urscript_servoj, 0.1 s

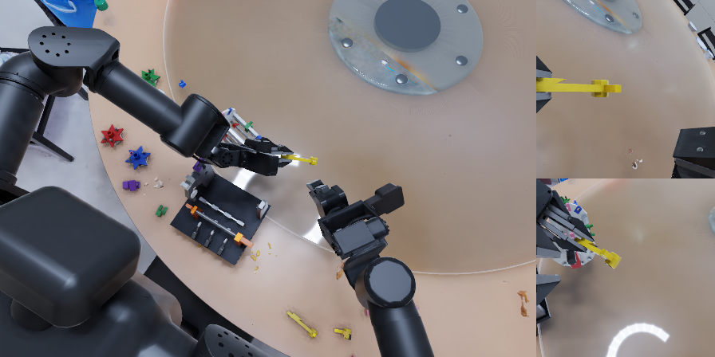R joints -20 -84 31 -127 -162 14 -37, 400 -206 265, 40 55 -73, -39 -62 -68, 17. L joints 88 156 63 -109 72 24 32, 464 -93 191, 59 -56 -59, -81 -33 -49, 13. Camera 162 -221 1010, 26 16 -95, 52 -85 0
servoj([-0.3482, -1.4738, 0.5435, -2.2244, -2.8264, 0.2472, -0.6542]) # right
rq_move(215) # right
servoj([1.5285, 2.7209, 1.0951, -1.9009, 1.2488, 0.4252, 0.5587]) # left
rq_move(223) # left

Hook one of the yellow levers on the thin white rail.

servoj([-0.2988, -1.6479, 0.5635, -2.1928, -2.7264, 0.4133, -0.3879]) # right
rq_move(213) # right
servoj([1.4591, 2.6914, 1.0633, -1.9212, 1.1752, 0.4266, 0.3841]) # left
rq_move(255) # left
